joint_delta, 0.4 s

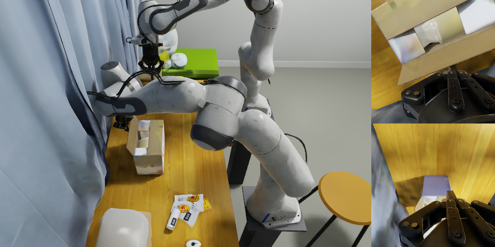R joints 16 -4 -16 -124 22 118 -105, 511 -228 294, -3 34 -94, -100 -7 0, 1. L joints 15 36 -49 -94 28 116 -21, 609 32 197, -2 0 -100, 36 93 0, 0. Camera 319 837 1084, 2 -69 -72, -100 -3 0

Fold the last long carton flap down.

R500500500500500500500499 L555440466363458554499501
